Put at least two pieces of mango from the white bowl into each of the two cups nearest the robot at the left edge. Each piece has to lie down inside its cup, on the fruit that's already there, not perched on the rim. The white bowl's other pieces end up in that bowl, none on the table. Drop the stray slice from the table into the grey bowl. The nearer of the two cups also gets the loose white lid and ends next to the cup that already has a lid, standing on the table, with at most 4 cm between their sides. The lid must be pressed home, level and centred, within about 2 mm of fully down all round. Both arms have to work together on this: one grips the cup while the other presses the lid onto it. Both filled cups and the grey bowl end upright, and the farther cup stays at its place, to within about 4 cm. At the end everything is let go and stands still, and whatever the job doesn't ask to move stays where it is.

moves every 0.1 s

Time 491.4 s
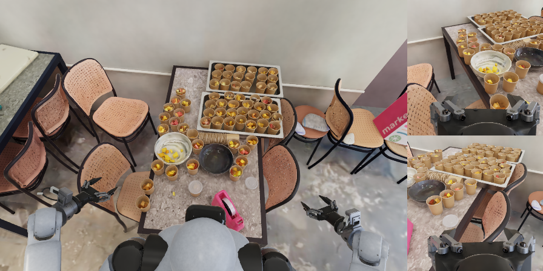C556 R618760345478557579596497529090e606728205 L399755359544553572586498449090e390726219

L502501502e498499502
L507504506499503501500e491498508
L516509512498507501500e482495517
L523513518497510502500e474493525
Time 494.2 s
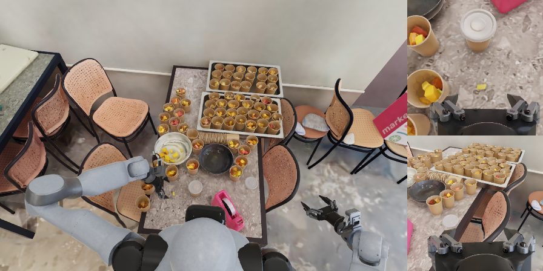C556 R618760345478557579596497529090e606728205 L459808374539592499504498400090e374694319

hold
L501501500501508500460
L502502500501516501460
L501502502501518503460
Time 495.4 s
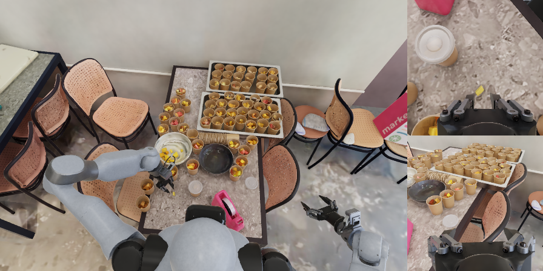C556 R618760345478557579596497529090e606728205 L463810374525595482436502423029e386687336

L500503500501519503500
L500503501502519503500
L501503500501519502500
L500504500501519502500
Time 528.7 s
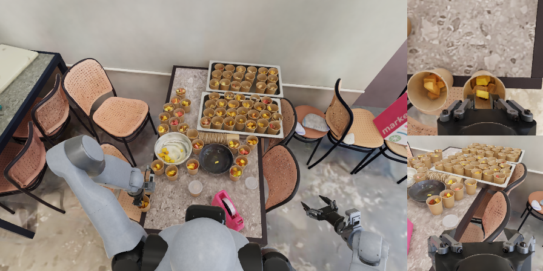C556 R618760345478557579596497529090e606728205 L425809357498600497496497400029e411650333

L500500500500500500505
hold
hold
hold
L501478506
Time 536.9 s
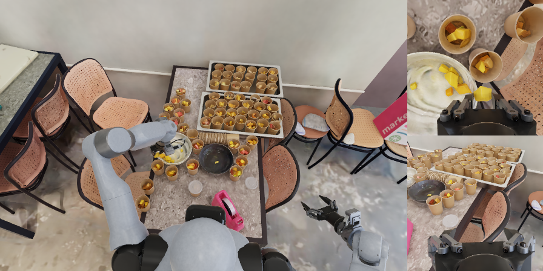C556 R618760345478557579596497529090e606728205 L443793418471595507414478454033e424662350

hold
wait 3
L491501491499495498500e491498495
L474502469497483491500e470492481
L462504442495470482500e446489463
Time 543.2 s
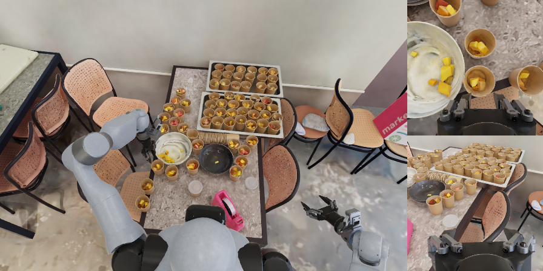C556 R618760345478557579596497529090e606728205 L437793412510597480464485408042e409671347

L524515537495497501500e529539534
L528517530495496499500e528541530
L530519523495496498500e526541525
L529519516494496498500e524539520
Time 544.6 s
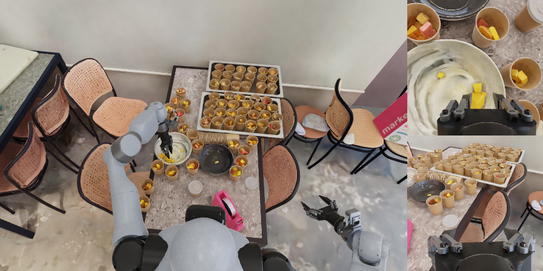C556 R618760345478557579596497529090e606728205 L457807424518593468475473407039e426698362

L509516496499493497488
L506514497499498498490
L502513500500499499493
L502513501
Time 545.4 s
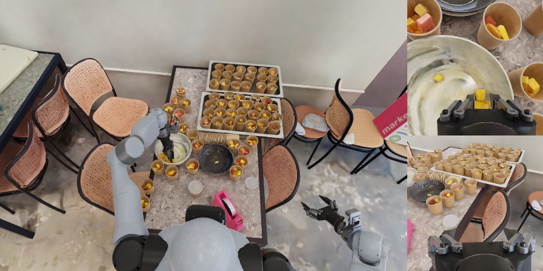C556 R618760345478557579596497529090e606728205 L460816423522592468479472406027e428703363

L501506501
L501506500
L500505501
L500503501
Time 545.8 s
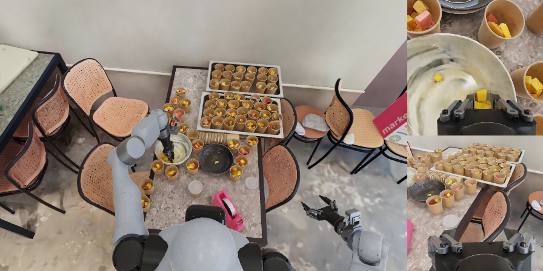C556 R618760345478557579596497529090e606728205 L460817423522592468479472406027e428704363

L501502501
hold
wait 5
L500500499500500500494
L500500499500500500494
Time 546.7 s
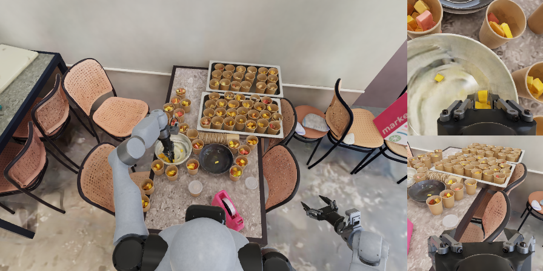C556 R618760345478557579596497529090e606728205 L460818423522592468479473406024e429704363

L500500499500500500488
L499500500500500500488
L499499501500500500489
L499499501500500500490
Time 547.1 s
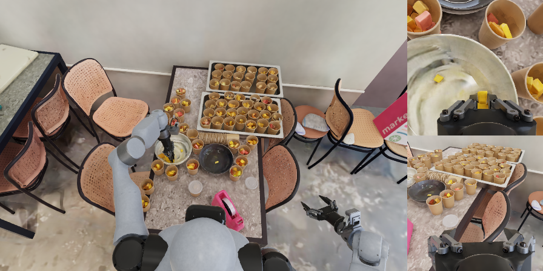C556 R618760345478557579596497529090e606728205 L460818423522592468479473406018e428704363

L499499500500500500494
L500500500500500500494
L498476498500500500494
L497453497500500500504
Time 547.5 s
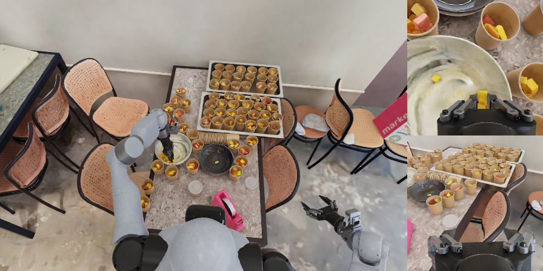C556 R618760345478557579596497529090e606728205 L459812422522592468479472406018e426700362

L488447486
L480456469
L474464457
L476465457e466456468
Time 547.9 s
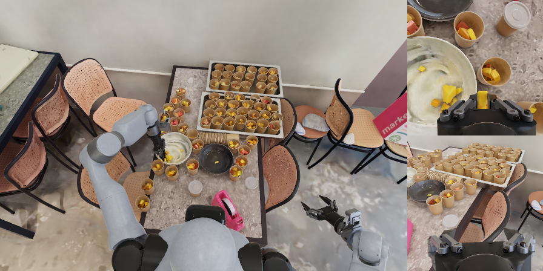C556 R618760345478557579596497529090e606728205 L450794411522592469479473406018e412683354

L488479475e484473481
L497494491
L501501497
hold
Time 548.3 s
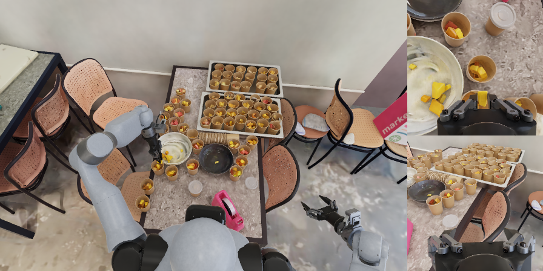C556 R618760345478557579596497529090e606728205 L447791406522592468479473406018e408676349

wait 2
L498501498500500501500e499498499
L490503493502499504500e494495494
L481506485503499507500e487490486
L475508476504499508500e481487480
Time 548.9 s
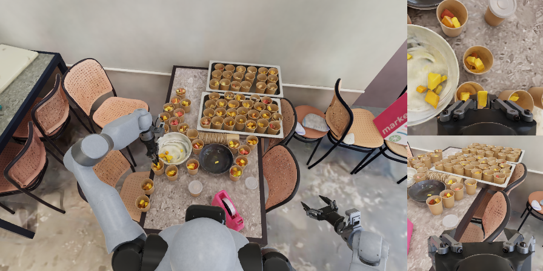C556 R618760345478557579596497529090e606728205 L441793403516595472482475405018e404674346

L473510470506499509500e477485474
L473510466507500509500e474485470
L479509463508502508500e475487468
L485507464509503507500e475490468
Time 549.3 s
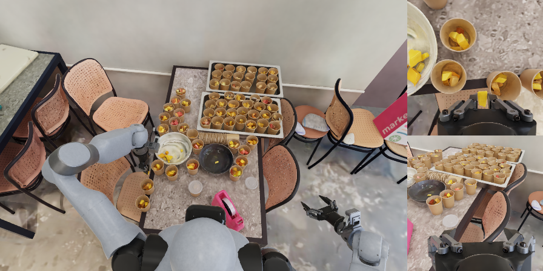C556 R618760345478557579596497529090e606728205 L431796393504599484485484402018e395669336

L492505466508504505500e478493469
L499503472508505503500e482496474
L502501479507504502500e486498479
L503500486504502501500e492499487
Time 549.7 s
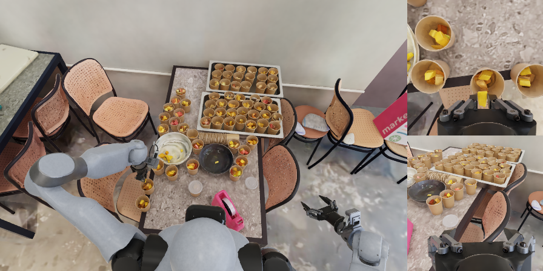C556 R618760345478557579596497529090e606728205 L428797383498600496480496402018e387667326

L502500493e497499495
hold
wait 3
L500501501
L500504500
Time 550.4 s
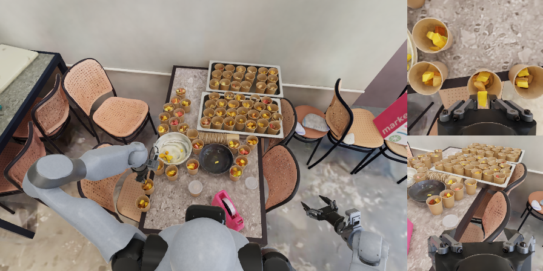C556 R618760345478557579596497529090e606728205 L429797381498600498479497402018e386667325

L500505500
L500505500
L500505501
L500505501e507496506
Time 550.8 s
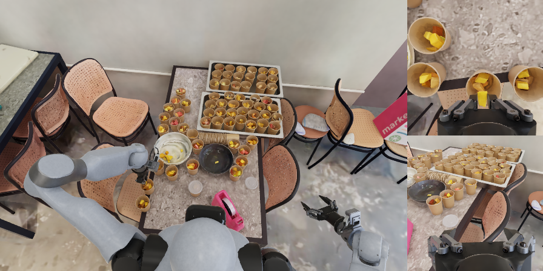C556 R618760345478557579596497529090e606728205 L429800381498600497479497402018e387668326

L500505502e508494506
L498505501
L499505501
L499505500
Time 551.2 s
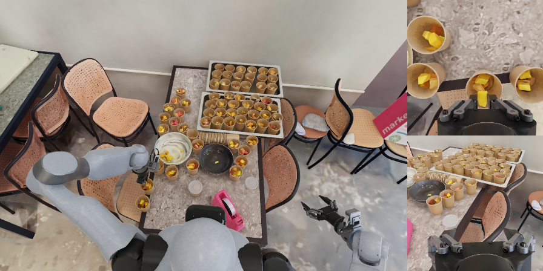C556 R618760345478557579596497529090e606728205 L429802381498600497479497402018e389667327

L500505501
L500505502
L500504502e507496505
L500503502e507495505
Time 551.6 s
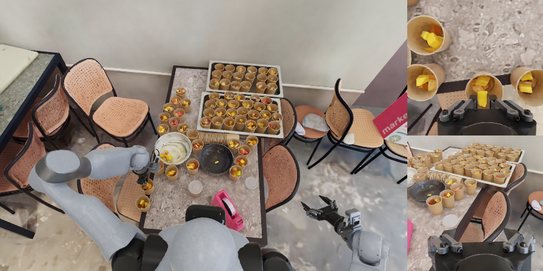C556 R618760345478557579596497529090e606728205 L429804381498600497479497402018e390667329

L498504501
L499505501
L500506501
L500505501
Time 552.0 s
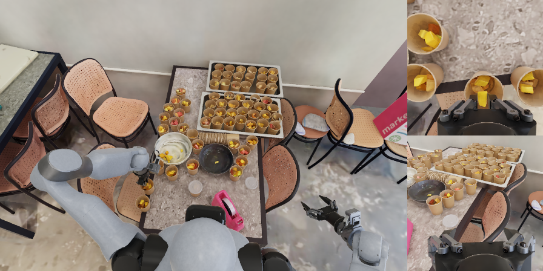C556 R618760345478557579596497529090e606728205 L429805381498600497479497402018e391667330

L500505501
L500505502e507497506
L500505502e508496506
L498505501
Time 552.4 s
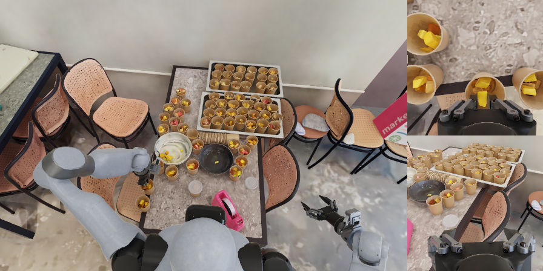C556 R618760345478557579596497529090e606728205 L429807381498600498479497402018e392667332

L499505500
L500505501
L500505501
L500504501
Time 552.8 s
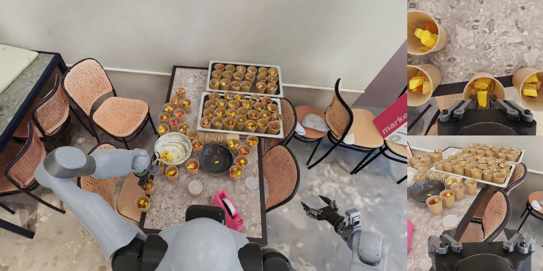C556 R618760345478557579596497529090e606728205 L429809380498600497479497402018e393668333

L500502502
L500500502e504497503
L500500502e504497502
hold
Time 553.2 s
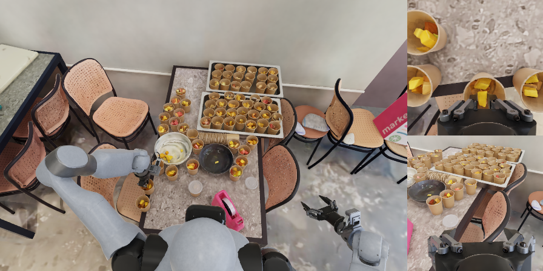C556 R618760345478557579596497529090e606728205 L429810381498600497479497402018e394668333

hold
hold
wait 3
L500500500500500500514
L500500500500500500512
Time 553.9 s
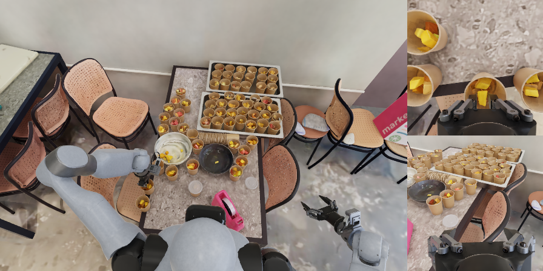C556 R618760345478557579596497529090e606728205 L429810381498600497479497402024e394668333

L500500500500500500509
hold
hold
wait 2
L500482500
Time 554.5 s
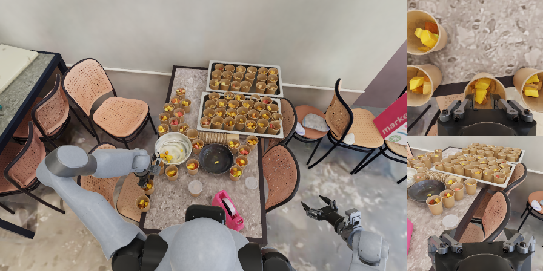C556 R618760345478557579596497529090e606728205 L429810381498600497479497402029e394668333

L500465499
L497462491502497495500
L492469480502495491500
L489475471501493489500
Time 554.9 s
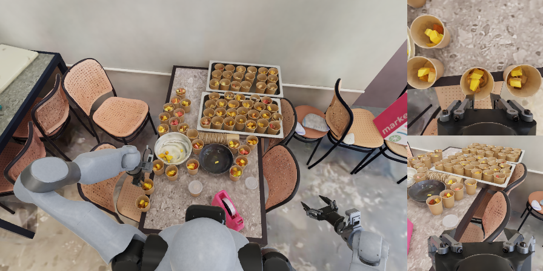C556 R618760345478557579596497529090e606728205 L425795376506600499484500401029e385662317

L490476472503492488500
L494487482502495492500
L501496493
L502499498e502497501
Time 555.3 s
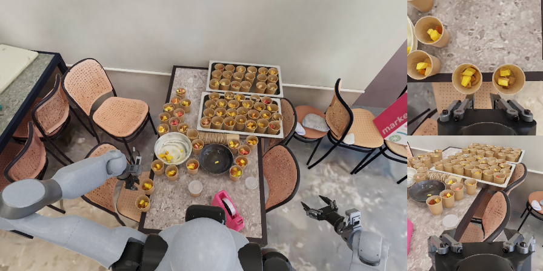C556 R618760345478557579596497529090e606728205 L423791371515599502490503401029e377664302

L502500498
hold
hold
hold
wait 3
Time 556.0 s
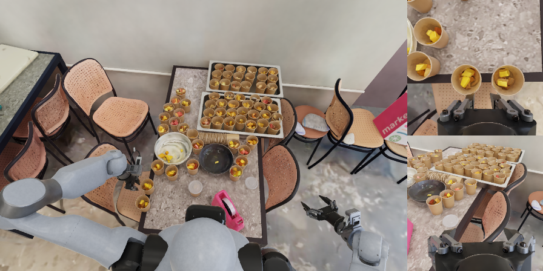C556 R618760345478557579596497529090e606728205 L423791370515599501490503401029e377664301

L498503494501496494540
L497506489503492487540
L495509486503490484540
L495508486503490484530
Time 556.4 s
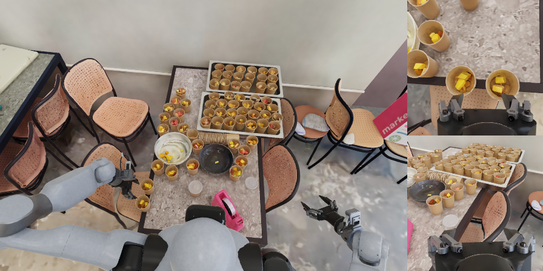C556 R618760345478557579596497529090e606728205 L422793366533594507501507400077e372669290

L492508487504489485518
L490508487504488485508
L489509486503489485500
L489509486502489486500
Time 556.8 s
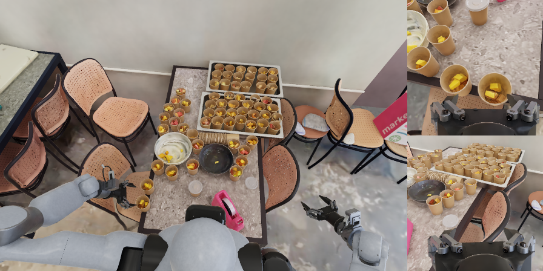C556 R618760345478557579596497529090e606728205 L421796361551585516515509402089e372667283

L489509486502489486500
L489509486503489486500
L488511486503489486500
L490511485502489485500
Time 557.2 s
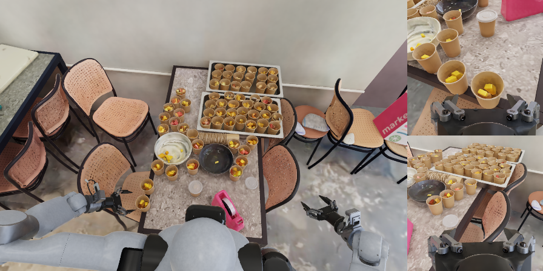C556 R618760345478557579596497529090e606728205 L418800354567568529534507406089e371669282

L490510487502490486500
L490509489502492489500
L491508490501493492500
L493506494500496496500e496511492
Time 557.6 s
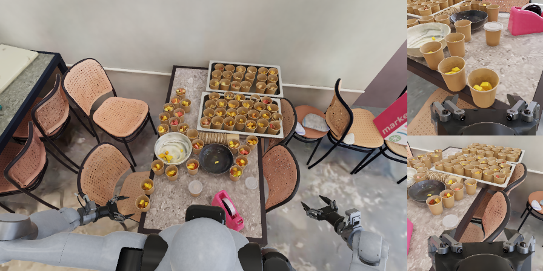C556 R618760345478557579596497529090e606728205 L415803350573557538544503410089e369675282

L495505496501497497500e496512490
L496502499502497496500
L496504496501497495500
L496503496501497496500
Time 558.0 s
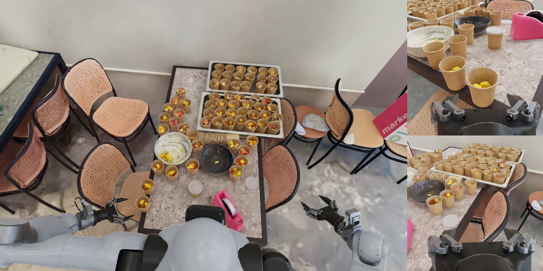C556 R618760345478557579596497529090e606728205 L415804349575551542548502412089e367679280

L495504495500497496500
L495504496501496496500e497512489
L496504497501497497500e497513485
L498501499
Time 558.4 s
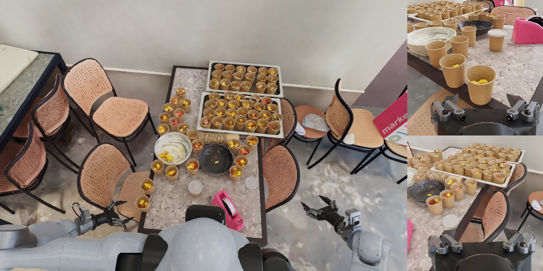C556 R618760345478557579596497529090e606728205 L414805347576547545551499414089e366682277

L497500501
L498501501
L498501500
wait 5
R500501501e503498502
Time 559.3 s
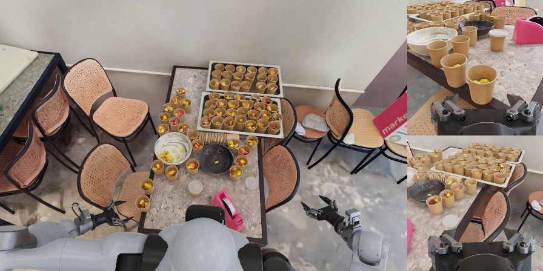C556 R618760345478557579596497529090e606728205 L413805347576547546552499414089e366683277

R500504506498497498500e511494507
R499508512496494496500e522488516
R498512518494492495500e530482524
R497518523493490494500e536477533
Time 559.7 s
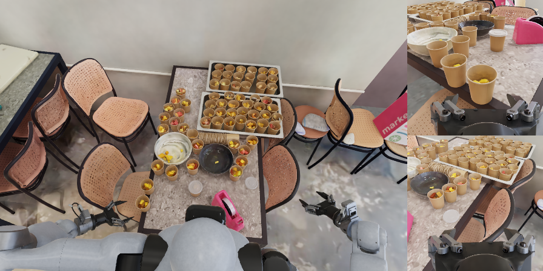C556 R618763350474563573592493538090e616722213 L413805347576547546552499414089e366683277

R494522528492488493500e540474543
R490527531490486492500e540473553
R485531534490484492500e539474563
R479535536490483492500e534477570
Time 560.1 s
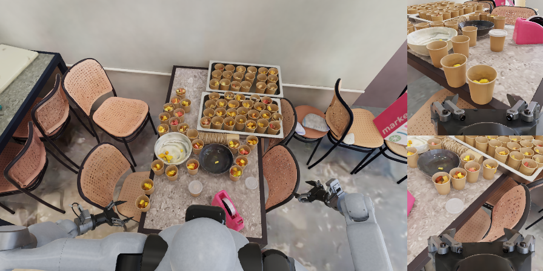C556 R613775364468575558581490558090e633712235 L413805347576547546552499414089e366683277

R473539535490483492500e527481576
R467541534490482492500e519485579
R463544530491482493500e511491580
R458544527492482494500e504497577
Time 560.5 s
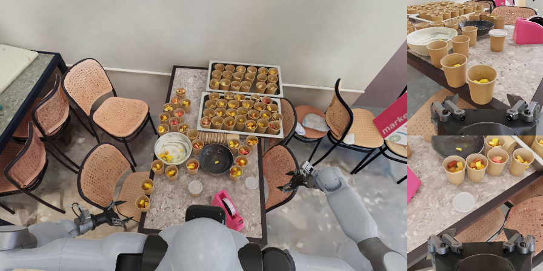C556 R601789376464584540564491576090e641706263 L413805347576547546552499414089e366683277

R456544522493484494500e497501573
R457540518494485495500e492504566
R460535513495486496500e489507556
R466530508496489497500e488508545
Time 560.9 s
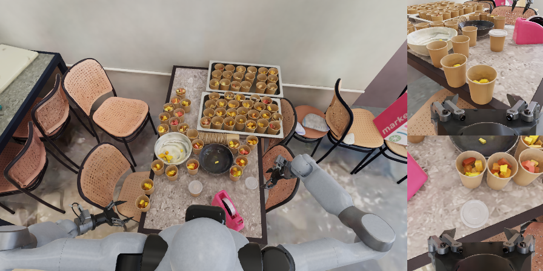C556 R582807385463590523543495590090e639708292 L413805347576547546552499414089e366683277

R473522505497492498500e490506533
R485514503498496499500e493504519
R495506501e497502507
R500502501
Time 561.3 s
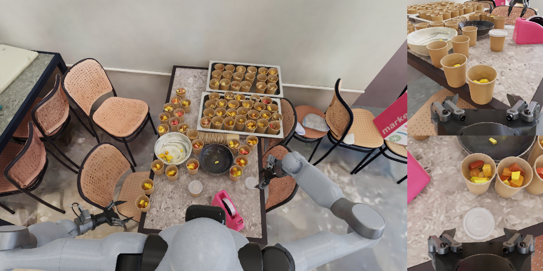C556 R576811386463591518538497592090e637709300 L413805347576547546552499414089e366683277

hold
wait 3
R498505500 L504503503
R496508501 L509505506
R495509501 L512506508
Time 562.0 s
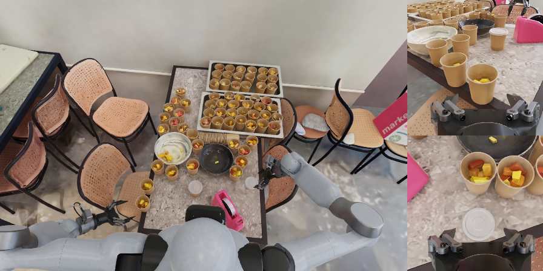C556 R575813386463591518538497592090e637709301 L415807348575547546552500415089e365684277

R495509501e496492510 L513505508
R495509501e496490511 L513506508
R498507501 L512505508e498511497
R498506502 L512504507e498510496
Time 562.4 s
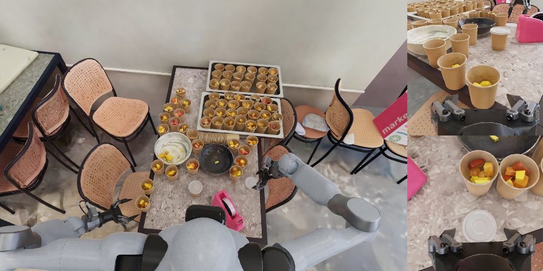C556 R573816386463591518538497592090e635708304 L418809351575547546552500414089e365688278

R498504502 L508502504
R498505500 L507502503
R499505500e497493506 L507504503
R499506500e497492507 L509504504
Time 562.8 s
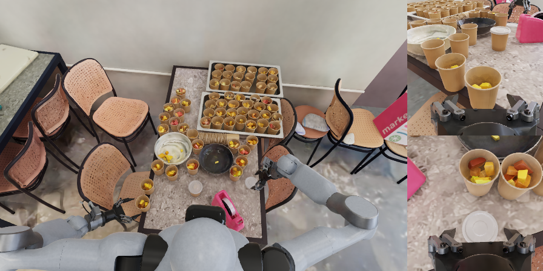C556 R572819387463591518539497592090e635707306 L421811352575547546552500414089e364690278

R501505501 L509503504
R500504501 L508502504
R499503501 L507502504
R499504500 L506502503
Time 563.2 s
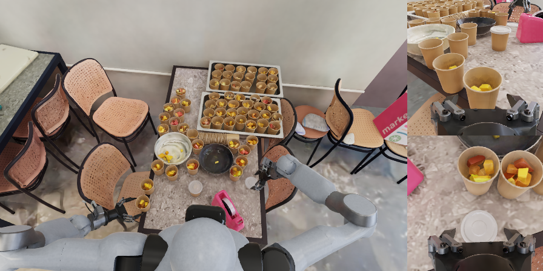C556 R573820387463591518538497592090e634706308 L423812353576547546552500414089e364692279

R499504500 L506501503
R499504500e497494505 L506501503
R499503500e497493505 L506501503
R501502500 L506502503
